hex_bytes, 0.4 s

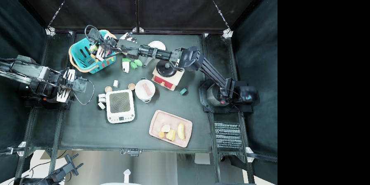R -261 751 466, -78 55 28, -34 0 -94, 38. L -305 725 209, 25 97 -5, 19 0 98, 63. Camera 876, -1 96 27, 100 1 0

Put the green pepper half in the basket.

8127D38567F17EE7FE0F4800800800800800800000
